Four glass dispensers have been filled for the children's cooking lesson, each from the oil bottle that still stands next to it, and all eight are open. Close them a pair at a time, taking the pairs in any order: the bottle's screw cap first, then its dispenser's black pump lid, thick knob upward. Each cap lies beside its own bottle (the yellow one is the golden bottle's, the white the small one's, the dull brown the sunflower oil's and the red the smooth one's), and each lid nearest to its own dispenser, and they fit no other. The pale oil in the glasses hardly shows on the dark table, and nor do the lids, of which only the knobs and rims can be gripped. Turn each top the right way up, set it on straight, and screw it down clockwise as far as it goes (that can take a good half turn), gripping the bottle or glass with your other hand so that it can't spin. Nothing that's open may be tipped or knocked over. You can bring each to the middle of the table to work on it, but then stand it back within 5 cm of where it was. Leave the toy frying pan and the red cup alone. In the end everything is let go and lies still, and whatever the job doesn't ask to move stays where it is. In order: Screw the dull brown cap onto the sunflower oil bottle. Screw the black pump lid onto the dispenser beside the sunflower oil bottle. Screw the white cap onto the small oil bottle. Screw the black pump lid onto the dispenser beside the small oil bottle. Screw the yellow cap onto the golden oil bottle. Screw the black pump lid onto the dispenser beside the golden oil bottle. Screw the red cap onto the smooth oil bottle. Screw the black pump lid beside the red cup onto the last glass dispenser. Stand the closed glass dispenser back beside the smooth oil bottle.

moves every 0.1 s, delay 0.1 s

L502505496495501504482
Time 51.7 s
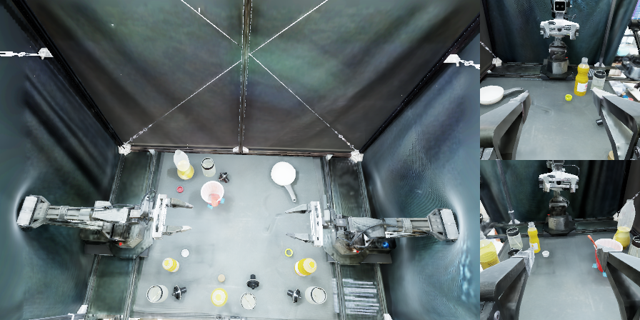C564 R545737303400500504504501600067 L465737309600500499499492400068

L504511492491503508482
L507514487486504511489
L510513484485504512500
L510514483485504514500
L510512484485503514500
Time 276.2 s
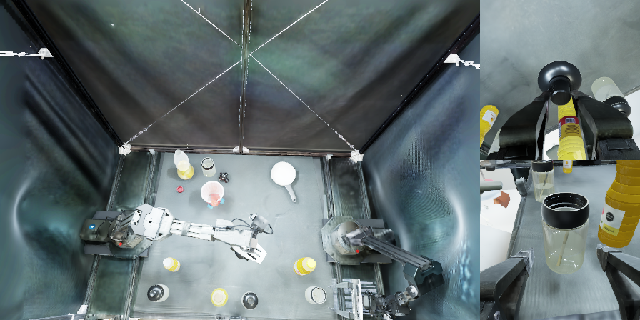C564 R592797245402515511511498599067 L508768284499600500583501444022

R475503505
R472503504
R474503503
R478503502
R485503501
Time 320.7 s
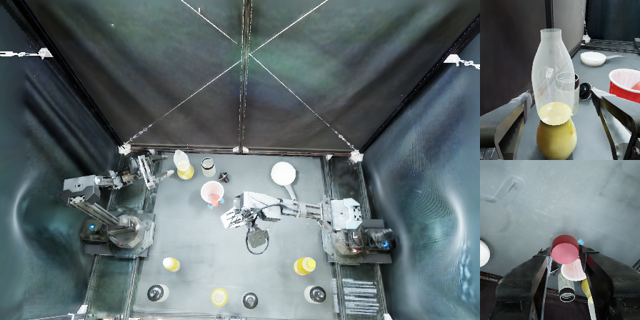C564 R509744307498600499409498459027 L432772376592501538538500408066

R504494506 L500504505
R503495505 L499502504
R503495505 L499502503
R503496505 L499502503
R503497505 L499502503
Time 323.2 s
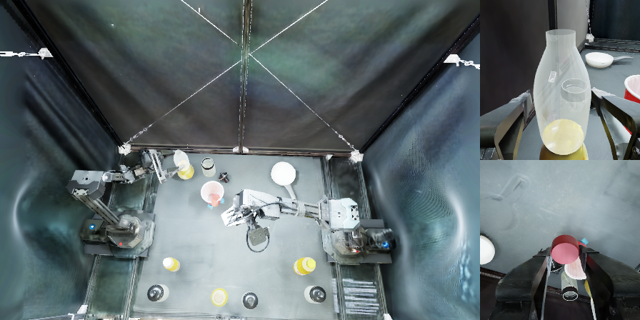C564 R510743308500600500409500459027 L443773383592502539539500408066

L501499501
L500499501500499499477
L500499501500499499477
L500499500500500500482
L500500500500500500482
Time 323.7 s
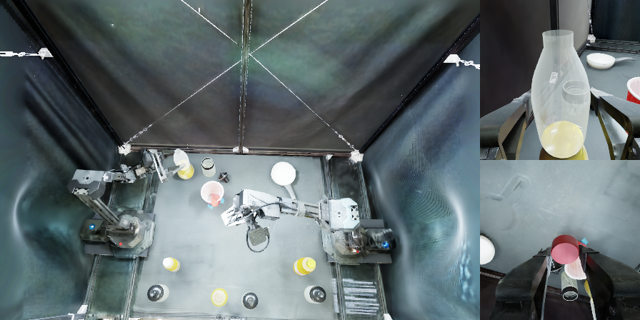C564 R510743308500600500409500459027 L443773384592501539539500408062

L500499499500500500482
L500490499
L500481500
L502477488501504500490
L504477477502507499490
L505485466501510500490
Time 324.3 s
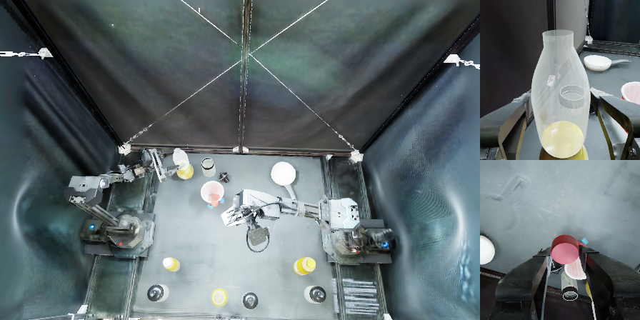C564 R510743308500600500409500459027 L444769382593502537537499407062

L505492459500512499490
L506497459500512499490
L506497459500511499490
L507498458499511499490
L507498459499511499490
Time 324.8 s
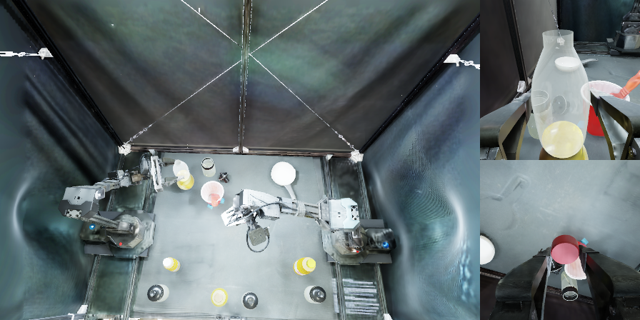C564 R510743308500600500409500459027 L447766366598502521521501402062

L510499457499511499490
L511499457499511499490
L510499458499511499490
L511499459499510499490
L512499458499510499490
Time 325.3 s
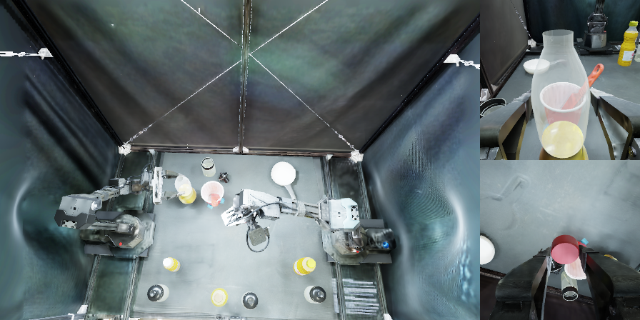C564 R510743308500600500409500459027 L451766347600502504503501400062

L512500460498509499490
L514500461498508499490
L515501462498507500490
L515501463499506500490
L517501465498505500490
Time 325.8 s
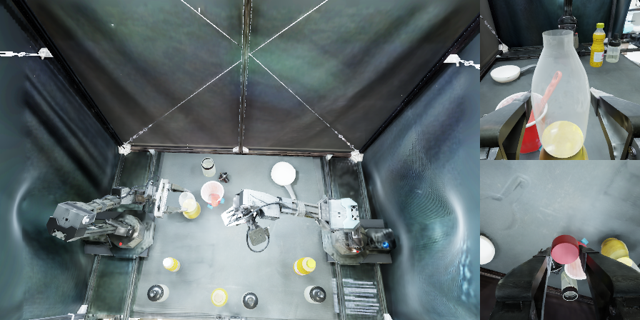C564 R510743308500600500409500459027 L457765331600502491491501400062

L519501466498503500490
L516501472
L518502474
L522502476499499500490
L517502481
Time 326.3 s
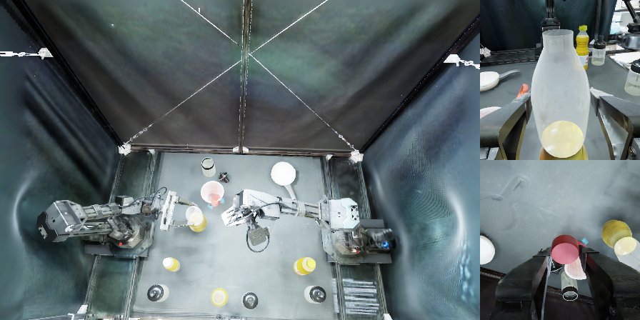C564 R510743308500600500409500459027 L467765316599501486486502401062

L520503482498498501490
L527501487499494500490
L523500486498497500490
L527498488498495500490
L534497496499489499490
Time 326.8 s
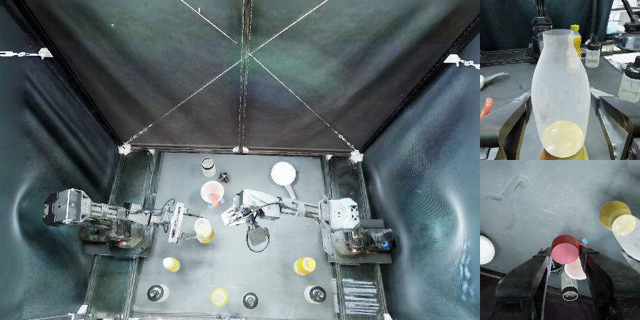C564 R510743308500600500409500459027 L476767308599503490490500401062

L530497493499492499490
L532497495499490499490
L538496504499485498490
L536496502499486498490
L536495504499485498490
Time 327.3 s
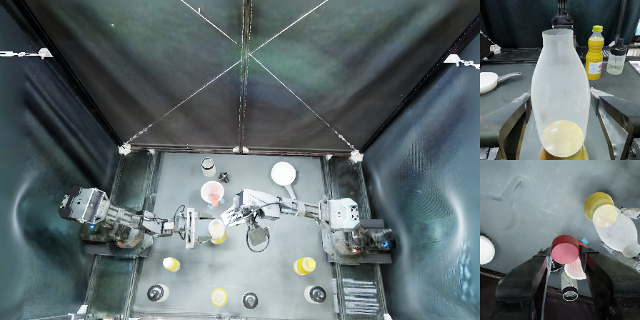C564 R510743308500600500409500459027 L488768307600503505505501400062

L539495510500482498490
L530494509500485498490
L529493510499485498490
L531494513500484498490
L524493509500488497490
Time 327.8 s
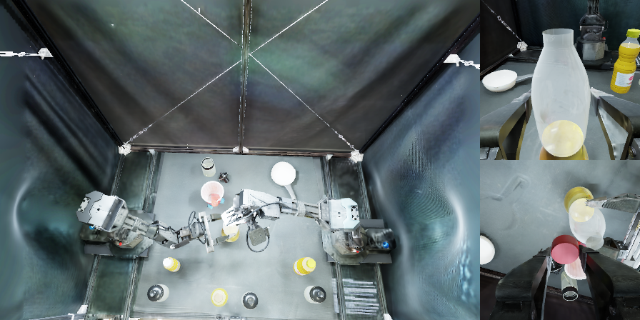C564 R510743308500600500409500459027 L502768310596504528528501404062

R496508503 L515499505500493497490
R493516504 L510503503500496497490
R491520505 L508505501501497498490
R492519507 L507502501500498497490
R494518506 L506499499500499497490
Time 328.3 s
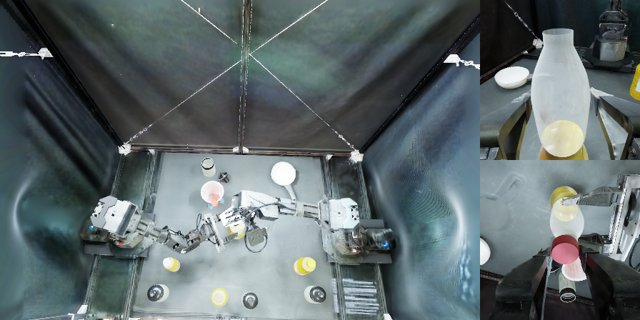C564 R508746309499600500409499459027 L507772313592504539539502408062

R495517506 L504498498
R496516504 L503497497500501497490
R496516505 L503497497500501497490
R496515504 L503497497500501497490
R497516505 L503499497
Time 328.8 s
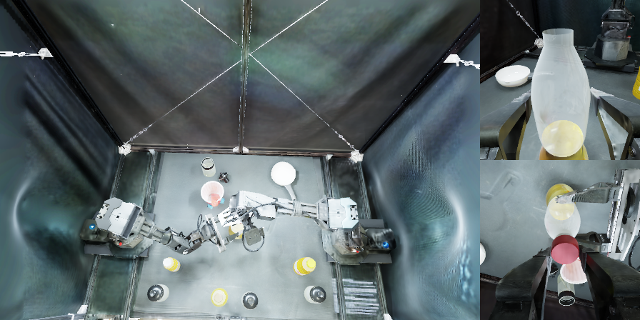C564 R506751310499600500409499459027 L507774314592503540540501408062

R497514505 L502500497
R498511504 L502499497
R499509503 L502499497
R500508503 L502499497
R499507502 L502500498
